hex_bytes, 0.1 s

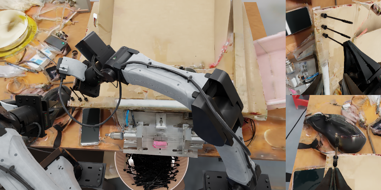R -240 546 339, -76 65 3, 1 -4 100, 3. L -269 490 243, 19 74 65, 3 -66 75, 23. Camera 778, -4 87 49, 100 4 0

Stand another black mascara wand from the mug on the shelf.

800800800800800800FFF7FD8007F87F680E80DC44
